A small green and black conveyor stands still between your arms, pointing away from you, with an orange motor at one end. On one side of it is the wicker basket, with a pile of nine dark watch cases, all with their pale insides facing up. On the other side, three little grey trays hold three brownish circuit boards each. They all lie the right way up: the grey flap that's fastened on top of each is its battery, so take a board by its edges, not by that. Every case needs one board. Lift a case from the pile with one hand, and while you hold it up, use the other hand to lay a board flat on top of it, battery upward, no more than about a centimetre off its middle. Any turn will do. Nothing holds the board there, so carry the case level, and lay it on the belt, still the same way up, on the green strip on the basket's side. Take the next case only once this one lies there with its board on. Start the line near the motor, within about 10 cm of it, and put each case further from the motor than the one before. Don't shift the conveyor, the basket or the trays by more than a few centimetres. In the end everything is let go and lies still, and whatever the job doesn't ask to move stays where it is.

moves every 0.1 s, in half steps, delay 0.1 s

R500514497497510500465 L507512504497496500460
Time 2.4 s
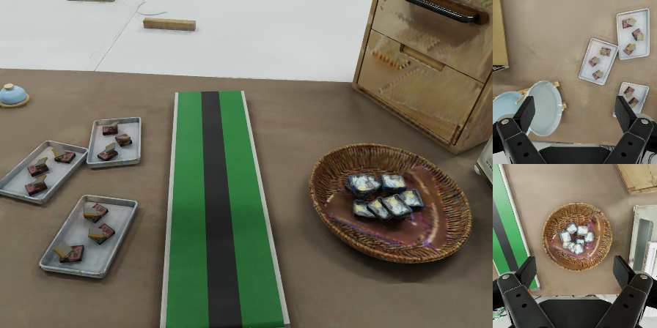C541 R571541389498600501600502494088e590501275 L395538391493599511600507502088e404501268

R500528494494520500465 L514524508496492499460
R498550487489530500465 L527548515491486497460
R498570482487538502479 L542566523489482497466
R498568482487534502494 L544566523490482496481
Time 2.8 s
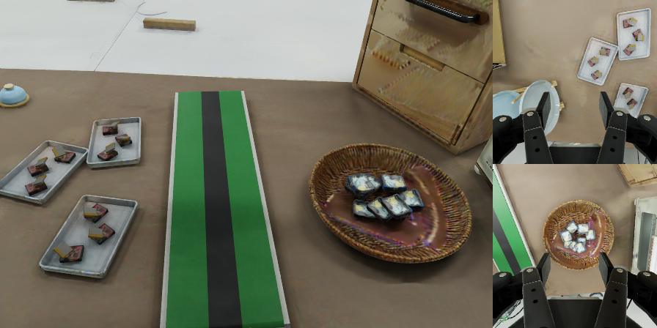C541 R571545388498600497598501483053e590502275 L397543393493599507600507507047e405501271

R498568482489536503500 L547572526490482496490
R498566482490536505500 L549572527493482496500
R498566482490538507500 L549572530493480496500
R498570482490538507500 L553576531494480494500
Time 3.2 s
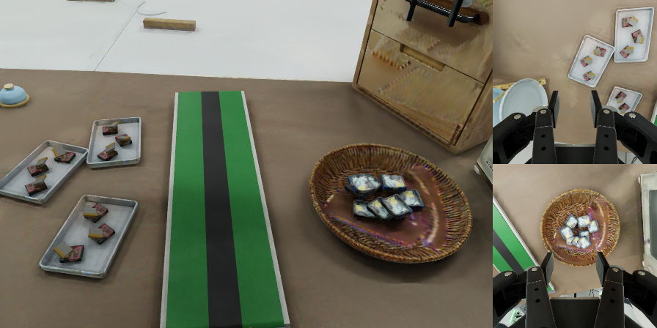C541 R571555386497599490594500466053e590502276 L403555396493600501599507514038e406504277

R499570480490540507500 L556578531493480493500
R501570479492540509500 L555576533493480493500
R501570479492540509500 L555578533493480493500
R501568476492540509500 L553576534494480492500
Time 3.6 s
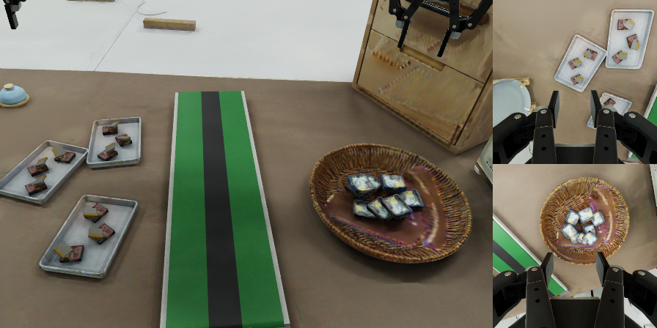C541 R570566384491599485586500450053e591502276 L409567399495600495597506523038e407506283

R501566476493540507500 L555572535496480493500
R499566475493540507500 L555572535496480493500
R501566473495540509500 L556572537493480493500
R502564472493540510500 L555570538494482492500
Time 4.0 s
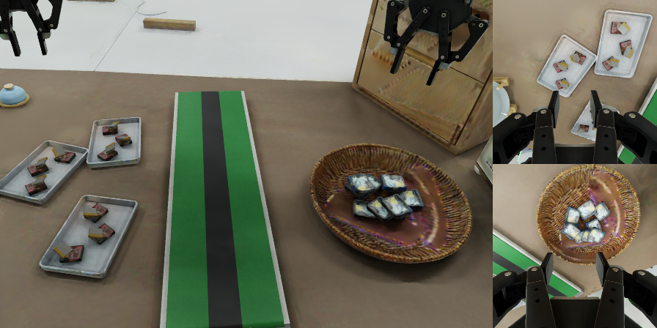C541 R570576383486597482576499435053e591502276 L416580403498600490595505531038e409510289

R503562470493540510500 L555572541494482492500
R502562469495542511500 L556574542494480492500
R501560470496540510500 L555572541496480493500
R502560469496542510500 L556572542496480493500
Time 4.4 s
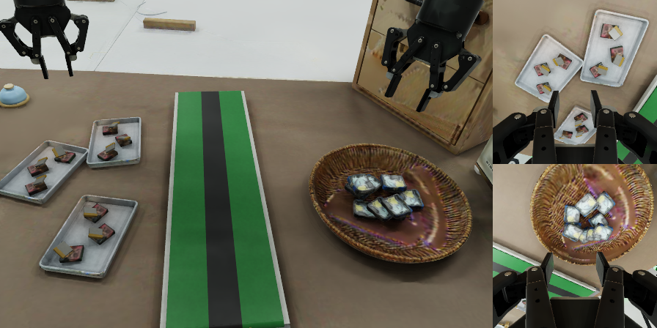C541 R570587381477596481563499422053e592501275 L423592407502599486592503538038e410515297

R501560467496542510500 L556572542494480492500
R502558469496540510500 L556570542494480492500
R502540474499530507500 L541548536497486494500
R502536474499528507500 L539542534497486494500
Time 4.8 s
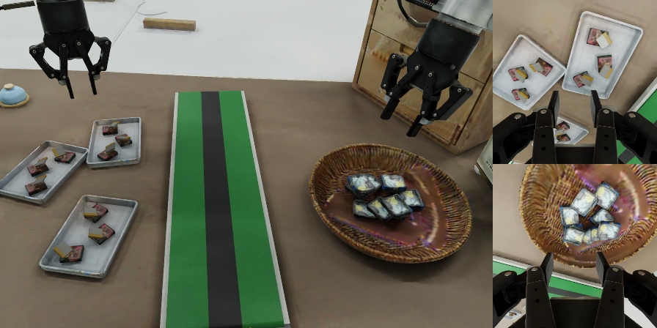C541 R569596378470594482548499412053e593501274 L429603410506598482589503545038e412520303

R501532476499528507500 L536534532498486493500
R502530477499528507500 L536530529498486493500
R504528479500526506500 L533530526500488494500
R502522480500522506500 L530526526498488496500
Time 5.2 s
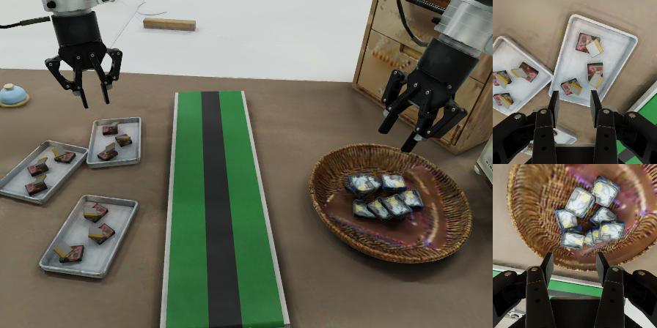C541 R569602377465592484538499408053e593501274 L433609413509598481587502550038e412525307

R502516483502518504500 L527520523498490496500
R502512483502518504500 L525514521500490494500
R502510483502518504500 L523512516500492494500
R502510483502520504500 L522510515498492496500
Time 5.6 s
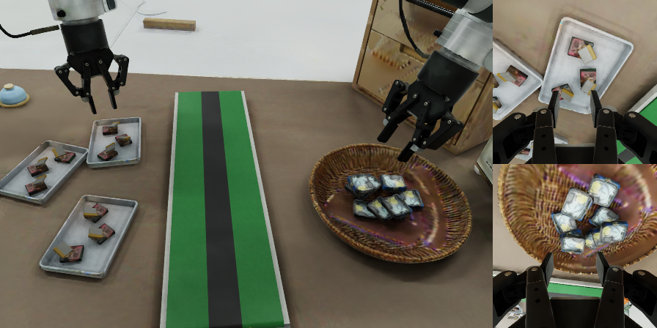C541 R569605376462592486532499405053e593501273 L435613414511597480585502552038e413528310

R504512484500520506500 L523510516498490496500
R504512484502518504500 L523510516498490496500
R505506486502514504500 L520506514498492496500
R504500487501512501500 L514502511500494497500
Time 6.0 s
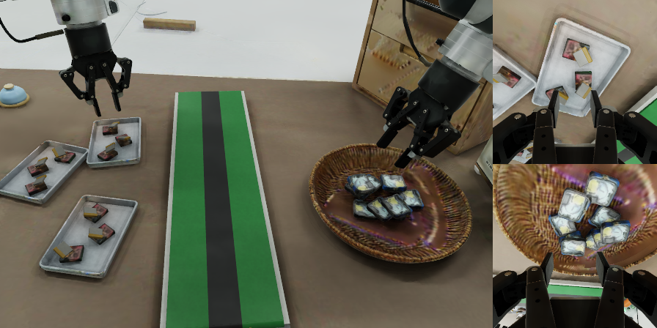C541 R569608375460591488526499404053e593501273 L436615415512597480584501555038e413529311

R503494489501508501500 L513498510
R503492489501508501500 L513496507
R503492489501506501500 L513494507
R503492489501506501500 L513496507
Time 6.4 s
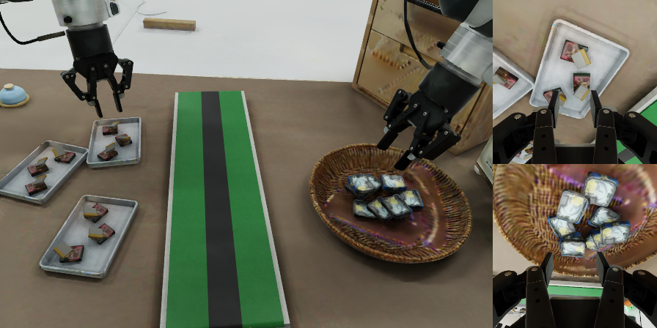C541 R569608375459591488525499403053e593500272 L437615416512597480583501556038e413530312

R504494490 L511496505
R504496493 L507498504
R501498496
hold
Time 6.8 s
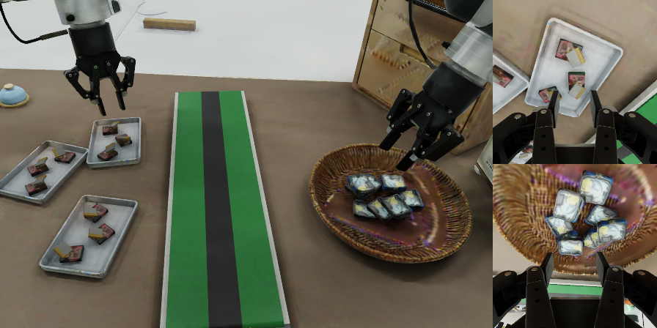C541 R569607374459591490523499403053e593500270 L438614417513597480582500557038e413530312

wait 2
R499502504 L498500496
R499502504 L498498496
R499502504 L498498496
R499502504 L498500496
R499502504 L498498496
R499502504
R499502504
R499502504
R493512504 L500512497
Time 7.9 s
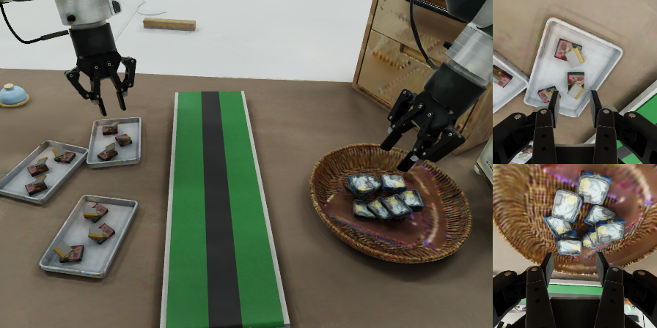C541 R569607374459591490523499403053e593500270 L438615417513597480582500557038e413531312

R487524505 L500524497500502500500
R476546505 L504550496
R465566505 L507572496501504499500
R462572500 L510580495
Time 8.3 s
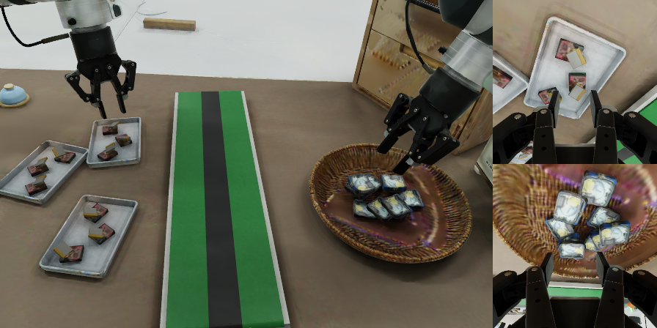C541 R567612375459591490522500402053e593501273 L438618416513597478582501557038e414532313

R464570494 L510578495504504498500
R474552492 L508560497504504498500
R483534492 L506542497506504497500
R490516493 L503524500506506497500
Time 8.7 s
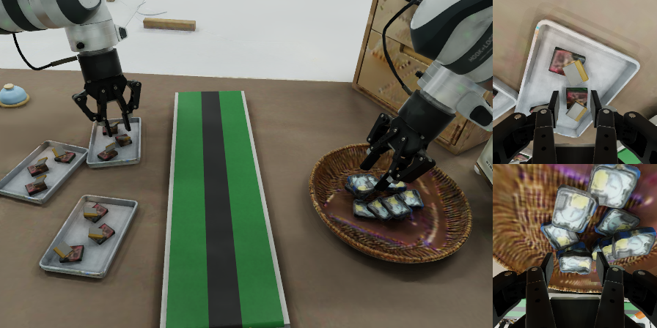C541 R563621375459590489522499402053e593502277 L439628415513597478582502557038e414533314

R494506494 L501514501507506498500
R494500494 L501508501507506498500
R494500494 L501508501507506498500
R496500493 L501506501506506500500
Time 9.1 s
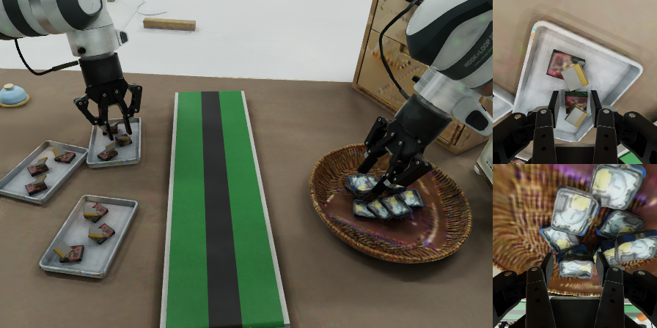C541 R563622375459590490522499402053e593502278 L440629415514597478582501557038e414533314

R496500493 L501506501504506498500
R497500494
R497498494
R498498496503500500460 L500498497503500500462
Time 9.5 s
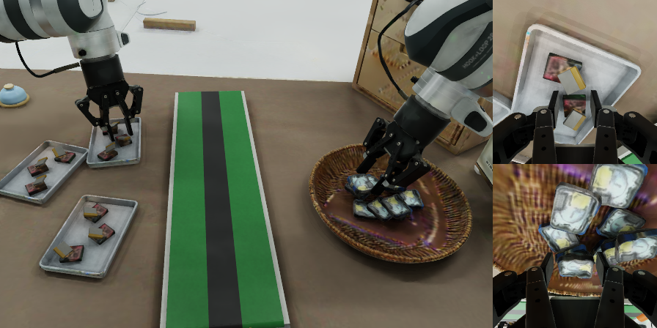C541 R562622374459590490522499403053e593502278 L440630415514597479583500555038e414533314

R501496496503500500460 L500496497501500499462
R501496496501500499460 L498496496500500500462
R501496496500500500460 L498498496500500500475
R501496499500500500460 L499500499500500500475
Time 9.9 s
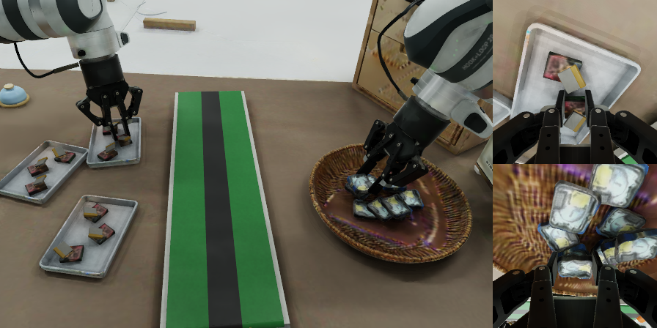C541 R562622374459591490522500403042e593502277 L440630415514597480584500555025e414532313

R501498499500500500460 L500500500500500500475
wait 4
R501486501 L500486503
R501472501 L500470503
R493444499500502500490 L499434501500492500490
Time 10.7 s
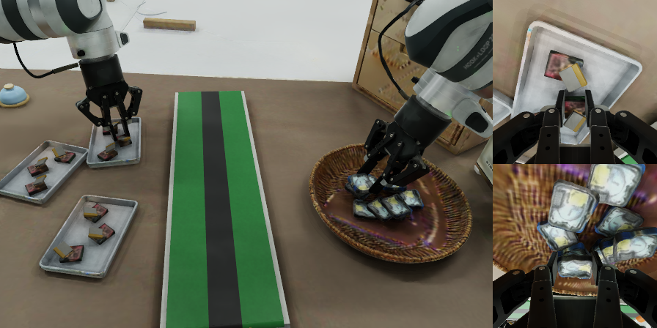C541 R562622374459591491522500403042e592502276 L440629415514597480584499555025e414531313

R483420495 L500404500499484501490
R464420488496506502490 L503388491497474500490
R447428486494506500490 L505386483496468502490
R442446483494506500490 L508398477493468502490
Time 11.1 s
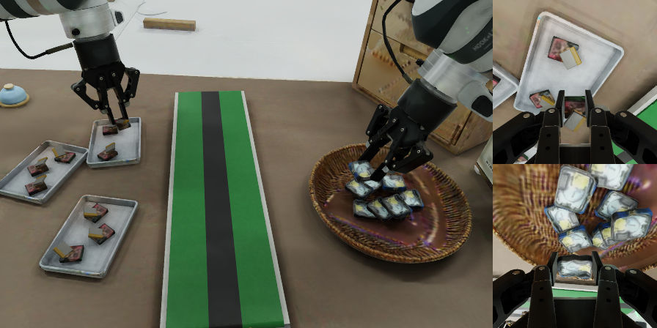C541 R559612374459591493521503402042e591500271 L441615415516597484579497561025e414527309

R433464481493506502490 L519418460493466502490
R430478481493508502490 L530434443493466502490
R434486479492508500490 L535448434493466502490
R434492479493508499490 L540464420494466503490
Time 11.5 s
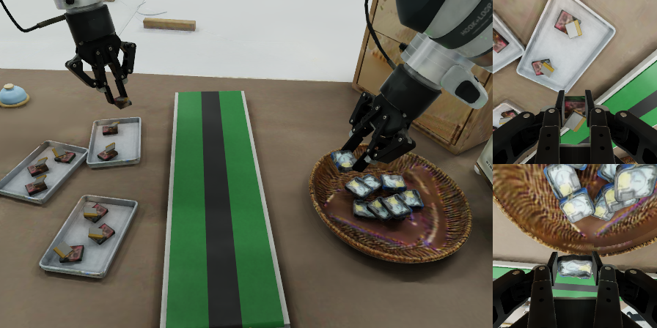C541 R549607372458591493520502402042e589499267 L445603410519597485569497572025e414520302

R433496481494508500490 L546476414496464504490
R436498483497510500490 L544486415497464503490
R433500486499510499490 L546494411497464503490
R433500486499510499490 L544496410499464501490
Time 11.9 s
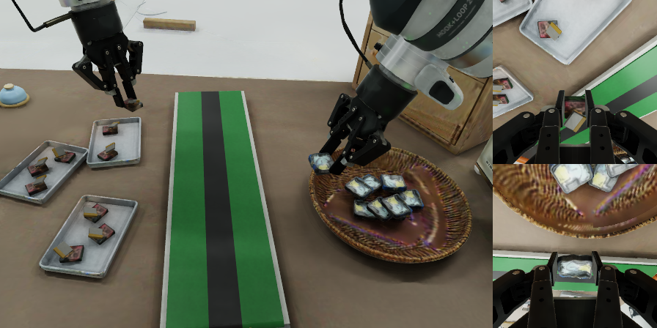C541 R539607369458590493518500402042e587499266 L453599399521597486558499581025e415512292

R435498488499510499490 L543498414500464503490
R435498488499510499490 L544496413500464503490
R433498489499510499490 L547494412500464503490
R435498490499510499490 L547492415501466501490
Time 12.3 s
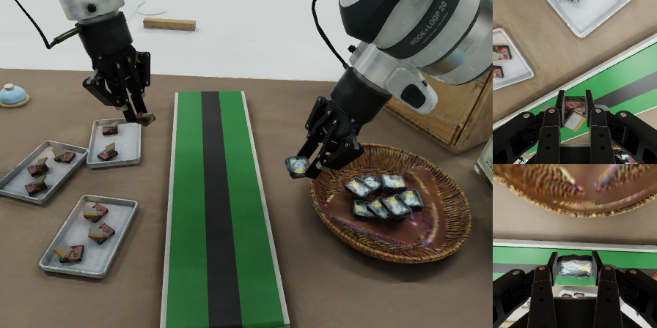C541 R530607367458591493516500401042e586499265 L459599389522597489547500588025e415507283

R433498489499510499490 L550492415501464501490
R430500489500510500490 L550492415500464500490
R432500490499510501490 L549492420500466500490
R430502489499510501490 L552492422500466500490
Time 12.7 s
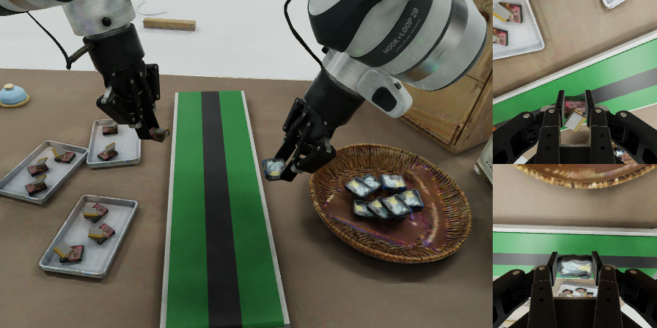C541 R519606364458591495513501401042e584499264 L468599375524597492531500595025e414502271

R432502490497510500490 L555492428501464501490
R435502493497510500490 L553492435501466501490
R449504499497508500490 L541492451503474500490
R452504501497508500490 L537492464503476500490
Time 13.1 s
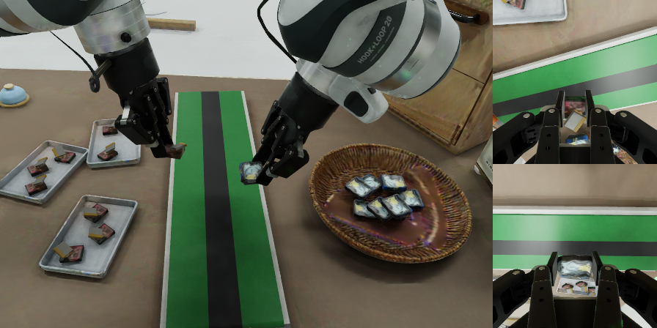C541 R510606361458591496510501401042e582499264 L476599364524597495518500598025e413500263

R455506504497508500490 L536492476501476499490
R455506504497508500490 L536492482500476500490
R456504505497506500490 L535494486500478500490
R461504507497506500490 L534494491500480500490
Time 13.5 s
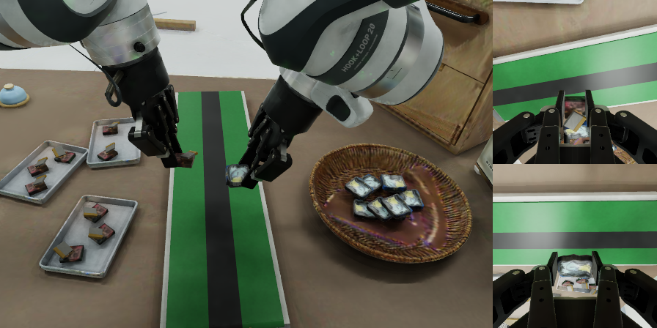C541 R505606360458591497508501400042e581499264 L480599360524597498509500600025e413499259

R468502511 L527492495500484500490
R469502512 L525492499501484501490
R469502512 L526492502501482501490
R468502514497506500490 L528492505501482501490
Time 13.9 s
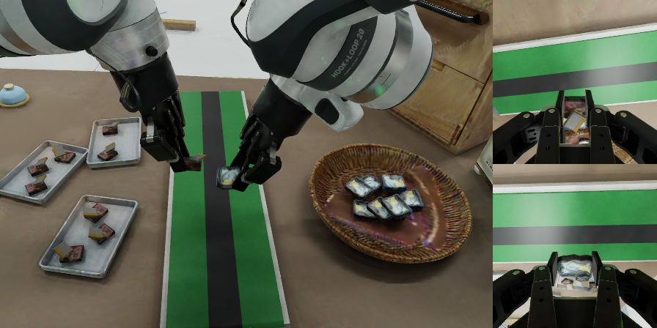C541 R502606359458591498507501400042e581499264 L483599359525597499502500600025e413499258

R468502514497506500490 L526494505501482501490
R473502513 L520494508501486501490
R479502513 L514494508501490501490
R483500515 L510494510501494501490
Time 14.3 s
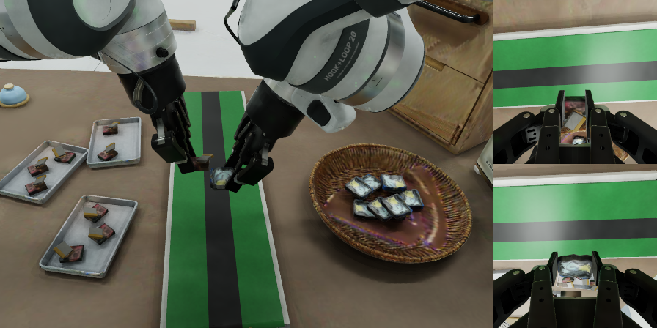C541 R500606358457590498506500400042e581499265 L485599359525597500497500600025e413499258

R485500516 L509494508
R485500516 L509494508
R488502513 L509494508
R492504509 L509494508
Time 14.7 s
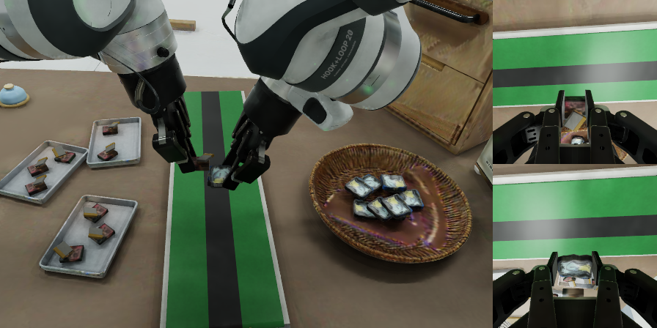C541 R499606360457590498505500400042e580500266 L485599359525597501496500600025e413499258

R496502504 L507496507
R499500501 L504496507
L502496507
L500498506
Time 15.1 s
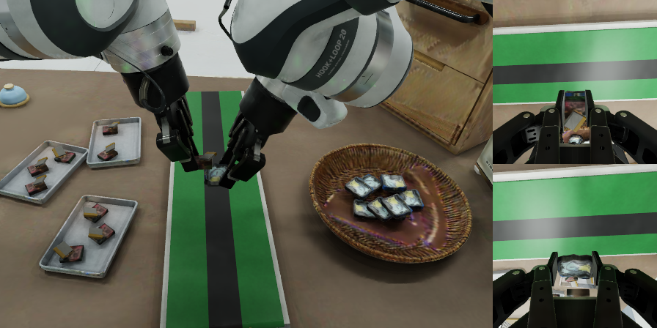C541 R498607361457590497504499400042e580500268 L486598359525597502495500600025e413499258

R503498497 L499502504
R503500497 L500504503
R503500497 L499504501
R503500497
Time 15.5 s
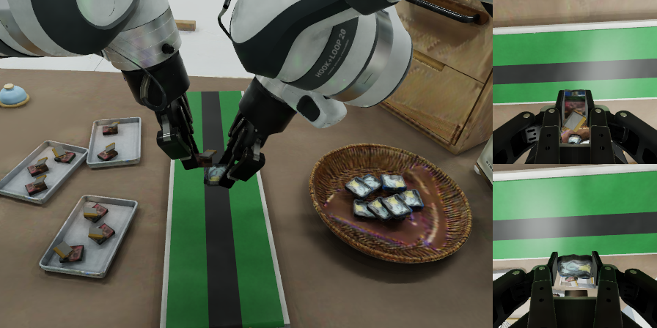C541 R498607361457590497504499400042e580500268 L486598360525597502495499600025e413499258

R503500497
R503500497
R503500497
R503500497
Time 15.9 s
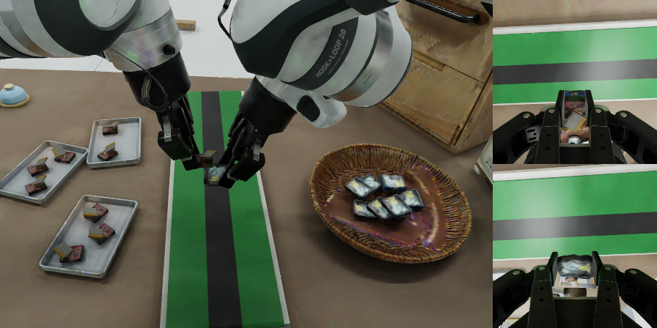C541 R498607361457590497504499400042e580500268 L486598360525597502495499600025e414499259

R503500497
R503500497 L510502498
R503500497 L523506499
R503500497 L530518501
R503500497 L535528500
R503500497 L528528502
R503498497 L520526505
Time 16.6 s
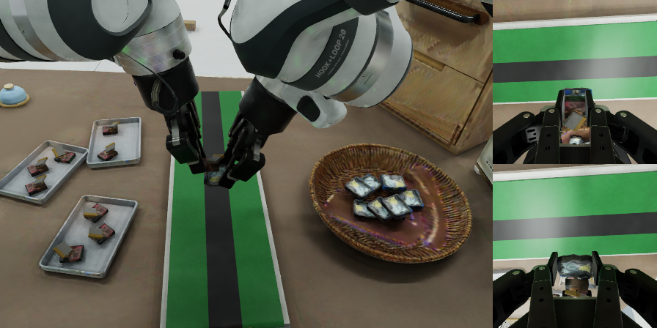C541 R498607361457590497504499400042e580500268 L489600359524597500496501600025e415500261

L512516508
L509508508
L507502507
L507500507
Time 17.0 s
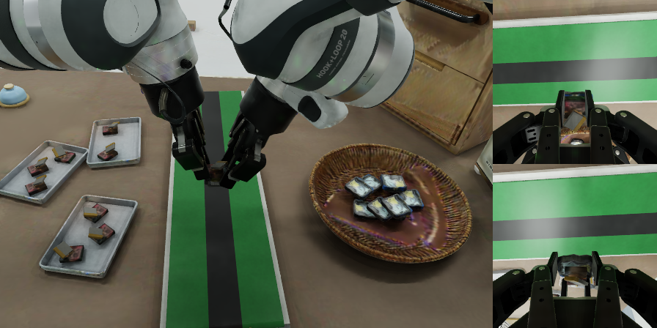C541 R498606360458591498504499400042e580500267 L490603359524597499496502600025e416500263

L506500506
L506502503
L504504501503498500514
L501504499501500501509
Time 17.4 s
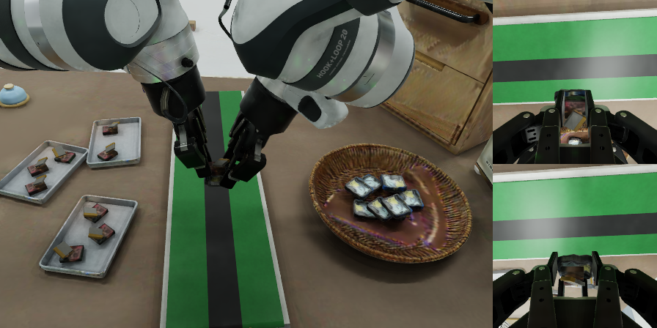C541 R498606360458591498504500400042e580500267 L491603360525597501495500600025e416500263

L500504497500500500509
L497502497
L497500497
L497500497
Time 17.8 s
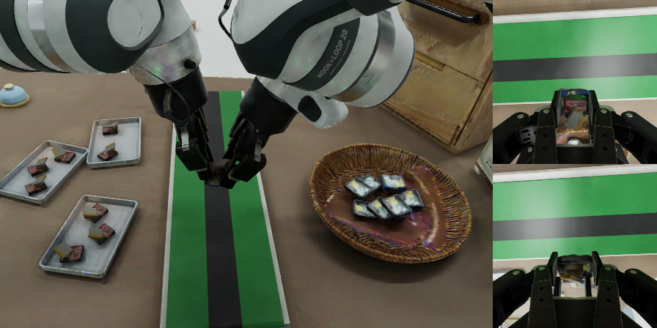C541 R498606360458591498504500400042e580500267 L491603360524597501495500600034e416500262

L497500497
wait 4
L490486499
L480476498
R504502490 L452470493500508500500
R509502479 L425470486500516500500
R509500476 L422474481499518501500
R517498456501498501490 L413490475497524500510
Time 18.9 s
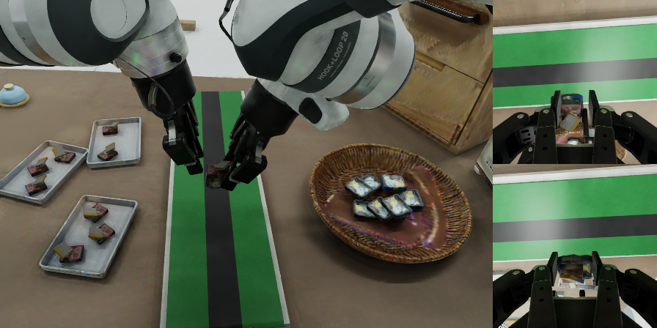C541 R499607359458591497504499400042e580500265 L484600361524597502498498600034e414500260

R524496440 L411504468496532499510
R528496427501496501490 L410514467496536499510
R532496417503494500490 L409522466494536497500
R536496410503494500490 L411526466496538496500
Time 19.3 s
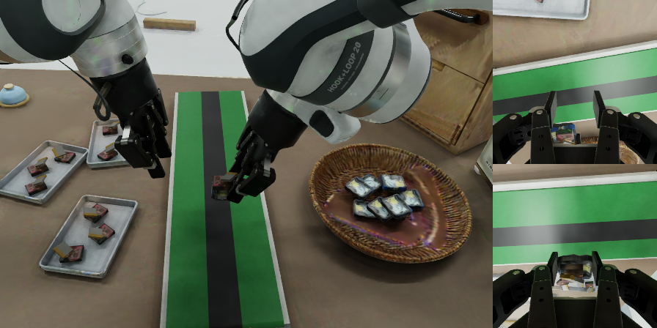C541 R502608351458591497505499400042e581498258 L470603360523597499512498599044e411499256

R536494410503494500490 L416526467496538496500
R539494407 L418532467496538496500
R539494407 L421536467496538496500
R539494410 L426538468496538496500
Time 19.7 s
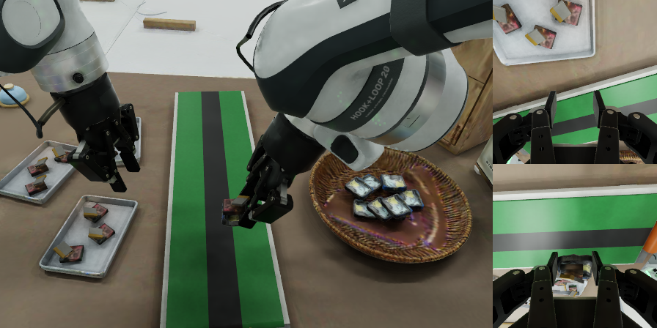C541 R507608339459591496506498400042e582498246 L457609357521598495529499596044e409499255

R539506410504494501490 L431546471496540496500
R540516411503494503490 L437552473497542494500
R535518423503494503490 L450548480498538496500
R528536438503496503490 L463544487498534496500
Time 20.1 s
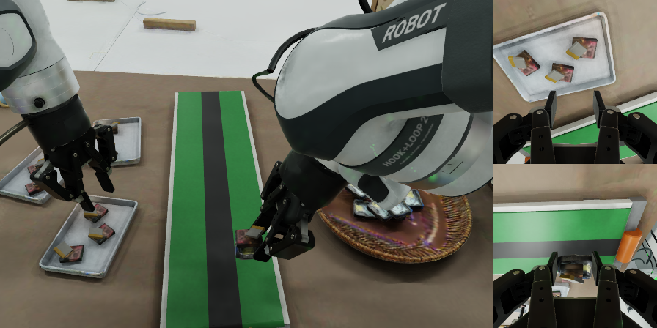C541 R512611327459591496507499400042e584498234 L447617353520597489546500589044e407499256

R521552451503496503490 L473540496500534497500
R513560471503496503490 L486528503500524497500
R507564490506496503490 L492518506500516497500
R499550501506498503490 L496508507500510497500
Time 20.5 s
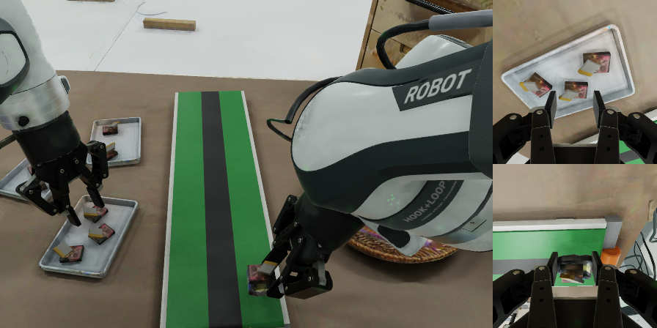C541 R516619320459591495508498400042e585499231 L444622351519597487556500583044e408499258

R492540506 L497502509500508497500
R489526509 L497500509500506497500
R486514509 L497500509
R487508507 L500500508
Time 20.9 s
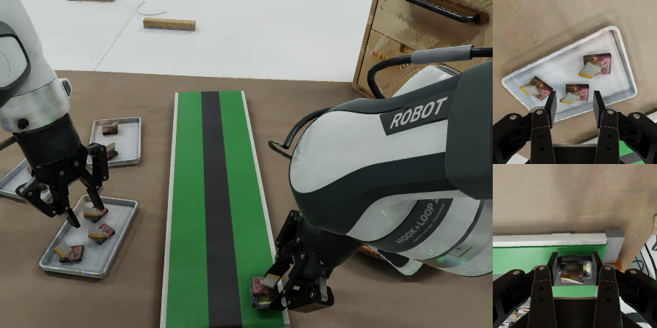C541 R516624320459591495508498400042e584498234 L443622351519597486558500582044e408499258

R486502509 L502498507
R486502509 L504498507
R487502507 L506498503
R489502506503498503514 L504498501
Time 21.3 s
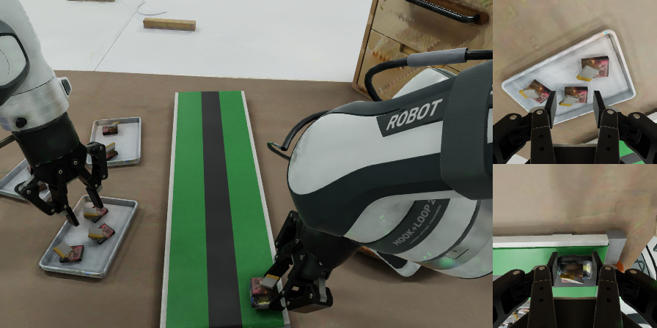C541 R516624320459591496508499400042e584498235 L443622352520597487558499581044e408499259

R492502506501498501509 L503498497
R494500506500498500509 L503498497
R496498504500500500506 L501498496
R497498503 L501498496
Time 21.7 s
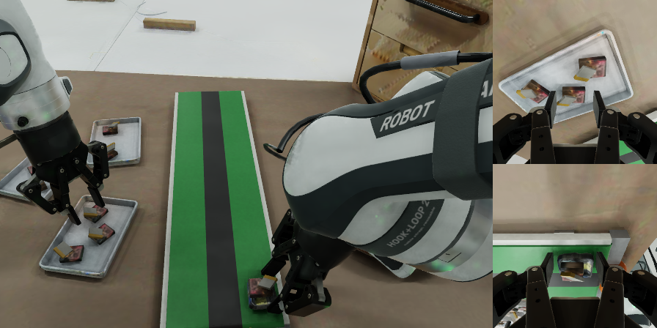C541 R515624320458591496509500400050e584498236 L443622353520597487558499581044e408499259

L501498496
L501498496
hold
hold
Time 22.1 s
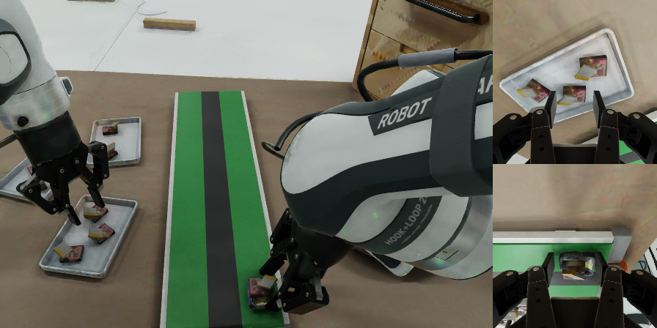C541 R514624321458591496509500400051e584498236 L443622353520597486558500581044e408499259

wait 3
R504486501
R507472501
R519444507500498500505
R531422508499494499505
R538418506497494500505
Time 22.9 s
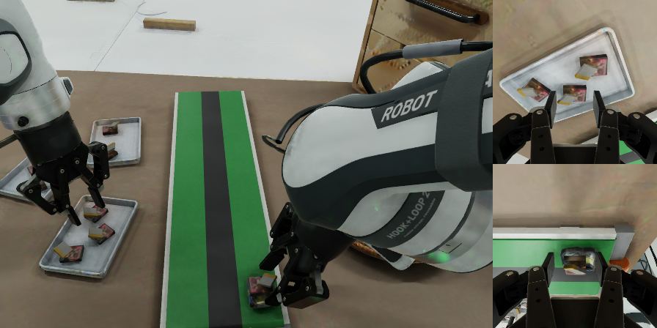C541 R515620322458591497511501401055e584499233 L443622352520597486559500581044e408499259

R557428515497494500500
R571442524496492499500
R581454530496490499500
R566468524494490500500
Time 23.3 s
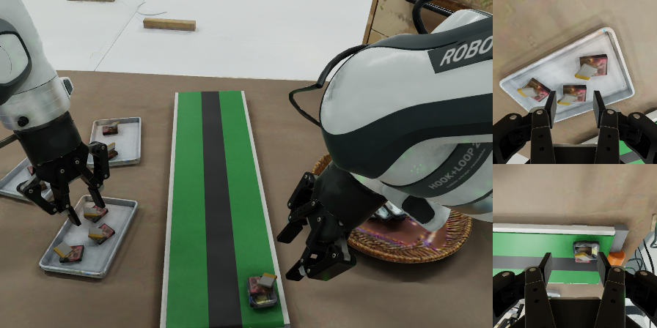C541 R523611327459591496513502401056e586499229 L443622352520597486559500581044e408499259

R567480528496488502500
R570488531496486502500
R579494539494484500500
R564496531493486502500
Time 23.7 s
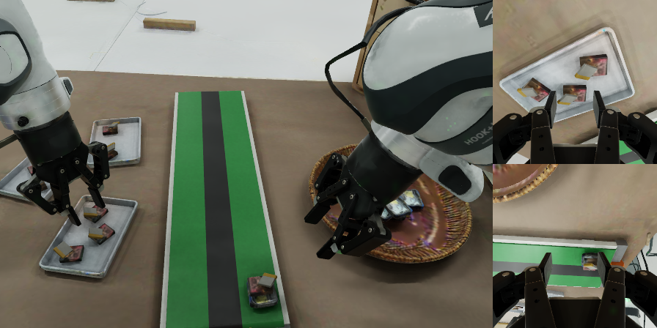C541 R532609332459591496516503401056e586499230 L443622352520597486559500581044e408499259

R565498537493486502500
R568500539493486502500
R576500545493484502500
R563500532493486502500
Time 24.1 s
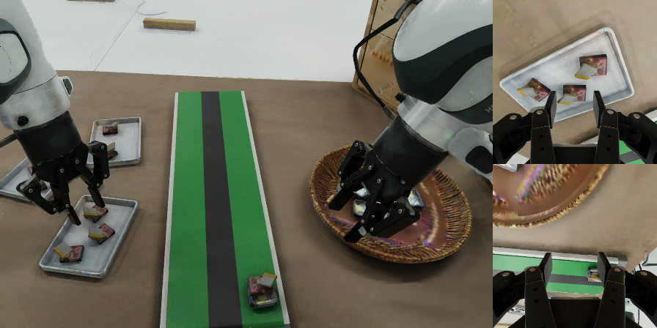C541 R543608340460591494521503402056e586498237 L443622352520597486558500581044e408499259

R566500535493486502500
R569502538493486502500
R578500543493484502500
R565500534493486502500
